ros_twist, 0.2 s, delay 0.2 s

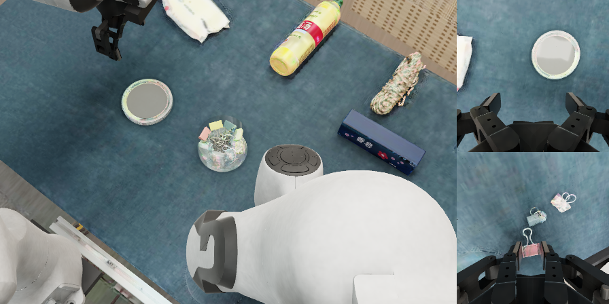R 210 -101 33, -28 -19 -94, -37 -88 29, 25. L 425 381 131, 0 0 -100, -98 -17 0, 85. Camera 55 -116 902, 34 24 -91, 58 -82 0

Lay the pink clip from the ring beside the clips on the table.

right_twist: {linear: {x: 0.000, y: 0.000, z: 0.000}, angular: {x: 0.00, y: 0.00, z: 0.00}}
right_gripper: {position: 0.000}
left_twist: {linear: {x: 0.000, y: 0.000, z: 0.000}, angular: {x: 0.00, y: 0.00, z: 0.00}}
left_gripper: {position: 0.085}
